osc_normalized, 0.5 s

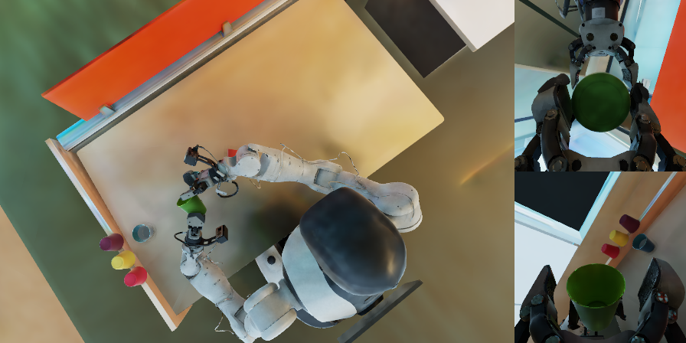R 455 265 407, 25 95 -17, 53 -28 -80, 100. L 378 267 361, 53 -64 55, 50 -28 -82, 65. Camera 252 102 1454, 10 -7 -99, -60 -80 0

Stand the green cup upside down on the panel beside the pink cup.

[0.001, -0.160, -0.235, -0.368, -0.263, 0.269, -0.70, -0.138, 0.387, -0.131, -0.337, 0.402, 0.181, 0.60]
